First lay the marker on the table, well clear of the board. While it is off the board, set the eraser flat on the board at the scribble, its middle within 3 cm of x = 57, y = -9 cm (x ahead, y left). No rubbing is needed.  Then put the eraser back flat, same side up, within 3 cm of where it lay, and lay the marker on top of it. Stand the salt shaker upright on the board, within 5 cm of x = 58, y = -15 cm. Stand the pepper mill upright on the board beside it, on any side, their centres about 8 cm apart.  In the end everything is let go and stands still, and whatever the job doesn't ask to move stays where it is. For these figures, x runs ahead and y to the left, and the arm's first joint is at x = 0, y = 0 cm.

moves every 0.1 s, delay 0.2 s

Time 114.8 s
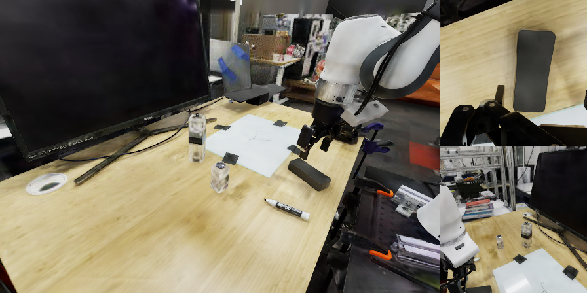C531 R570581382500600500414500448088e636433336

R505504502
R505504502
R505504502
R505504502
R503503501
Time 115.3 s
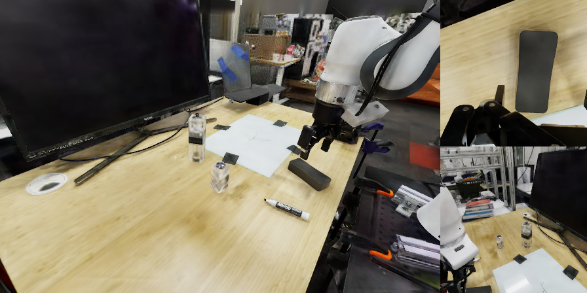C531 R571582382500600500414500449088e636433336

R502501500
hold
hold
hold
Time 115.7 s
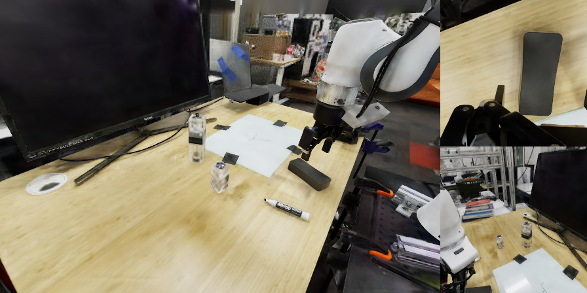C531 R572583383500600500414500449088e635433337

R499512500500500500491
R498522500500500500491
R498527500500500500493
R499530499
R498528499
R498524499
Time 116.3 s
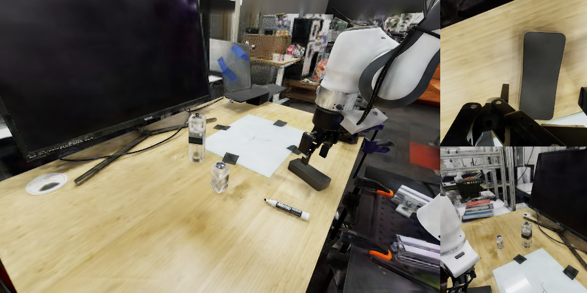C531 R572587383499600501414500449079e631433339

R497519500
R496515501
R495510501
R494509502
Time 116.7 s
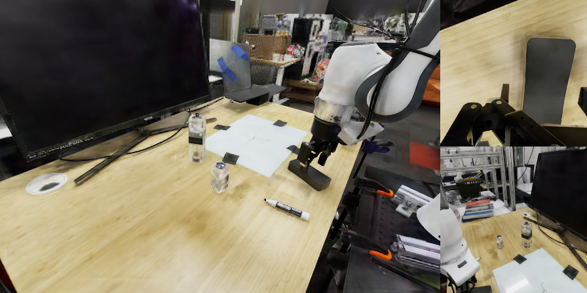C531 R573594382500600501414500449079e624435344

R494509502
R494510502
R495511501
R495508501
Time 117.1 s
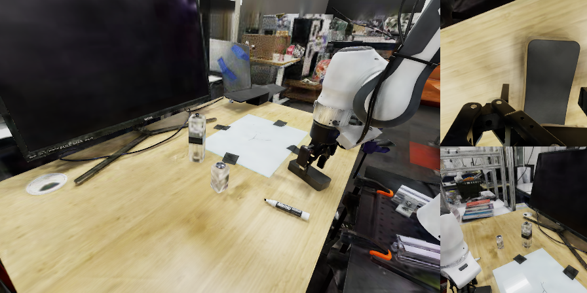C531 R573596382500600501414500449079e621436347

R495506501
R494503502
R494501502
R494501502
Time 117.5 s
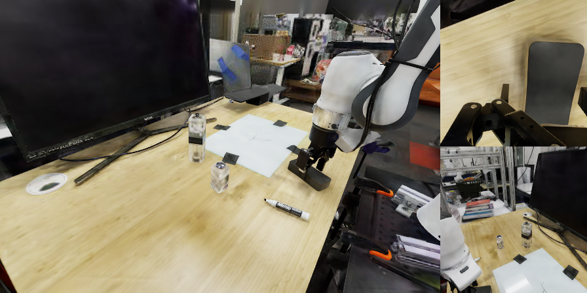C531 R573598382500600500414500449079e619437348

R495501501
R496501501
R497501500
R498501499
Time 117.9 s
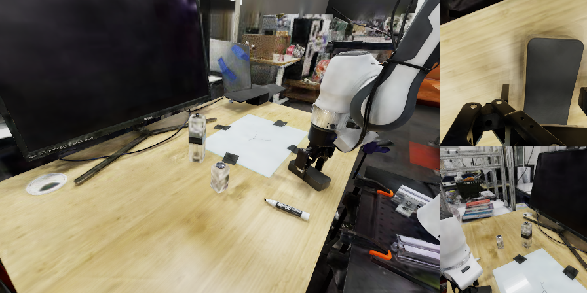C531 R572599383500600501414500449079e618437349

hold
R500500498
R500499498
R500499498
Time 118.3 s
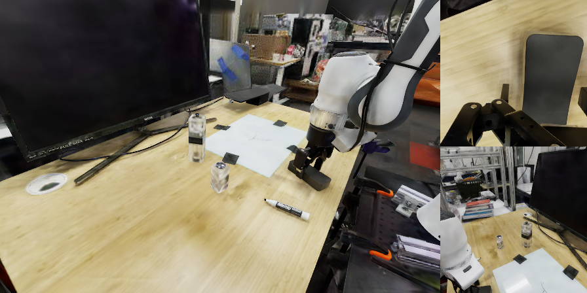C531 R572599383500600501414500449079e618437349

R500499498
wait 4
R500499499500501500460
R500499500500501500460
R500499500500500500460
R500499500500500500460
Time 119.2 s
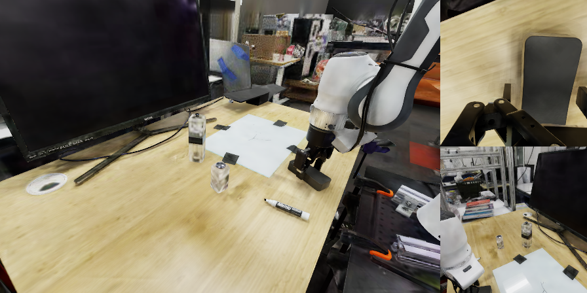C531 R572599383500600500414500449070e618437349

R500498500500500500460
R500499500500500500460
R500499500500500500460
R500499500500500500460
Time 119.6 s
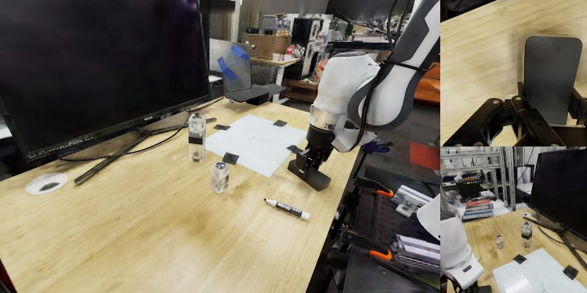C531 R572599383500600500414500449048e618437349

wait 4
R498486503
R497474505
R489468516
R483467527
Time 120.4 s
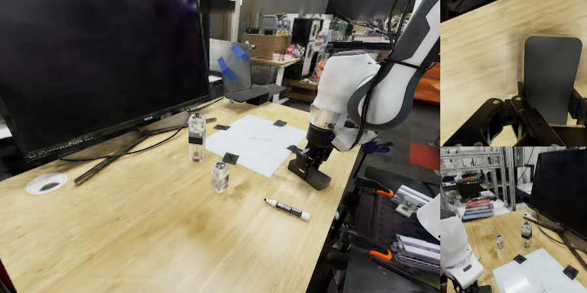C531 R571598383501600500414500449048e619437348

R480471533
R479481540
R478489544
R477495546
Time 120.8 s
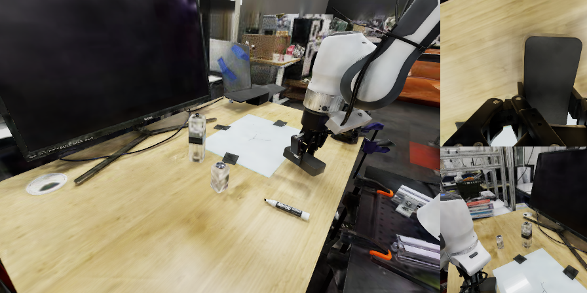C531 R566588389500600500413500451048e625435345

R476502548499497499490
R474508548499497499490
R473511548499497498490
R472514549499497498490
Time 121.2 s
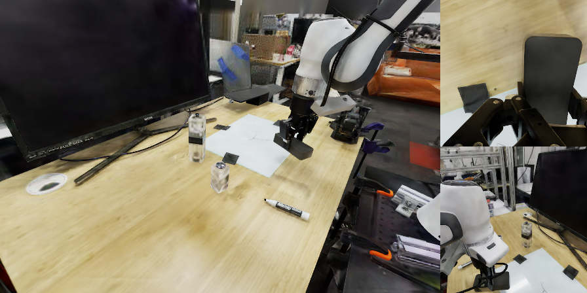C531 R559583400499600501413500451048e623435347

R471515549499497498490
R471516550499497499490
R472519550498497499490
R472521549498497499490
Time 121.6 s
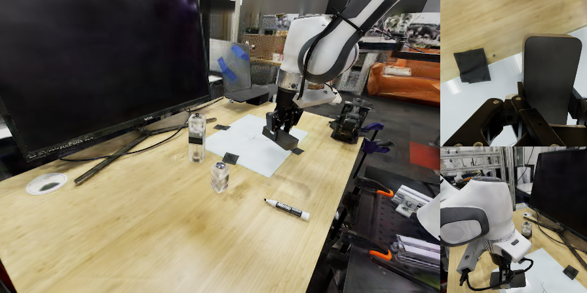C531 R552583412499600501413500451048e616439354

R475522543498497499490
R477525538498497500490
R479527532498498500490
R482527528
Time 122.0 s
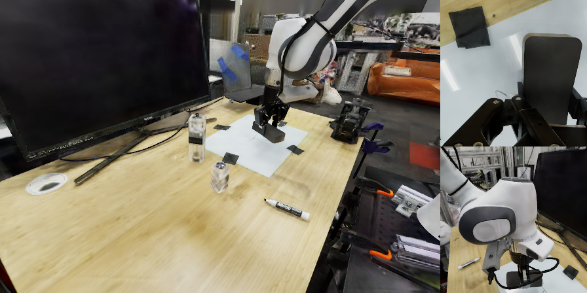C531 R545584424500600502413501451048e610444361

R487524521
R491524516498497500490
R494524512498497500490
R495523509498497500490
